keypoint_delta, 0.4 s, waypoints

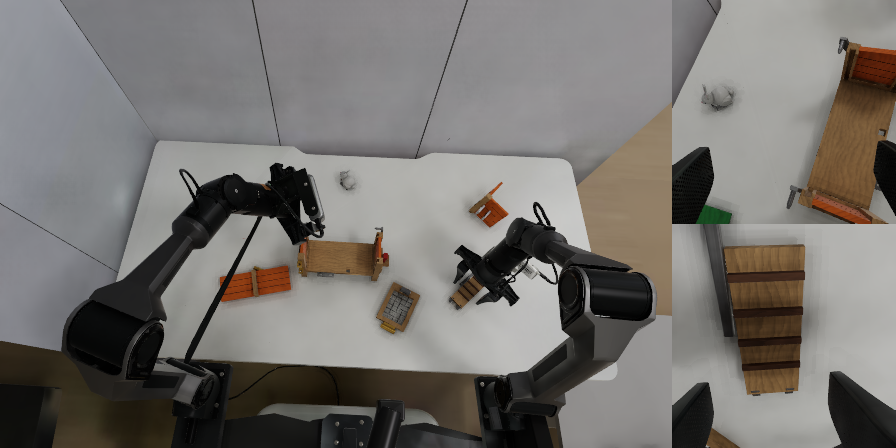R 322 921 254, -24 95 -21, 66 0 -75, 62. L -46 732 375, 58 76 30, 31 14 -94, 92. Camera 968, 1 91 42, 100 -1 0

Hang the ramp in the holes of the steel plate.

R496529497501502505506502498 L500500500501501496499499505
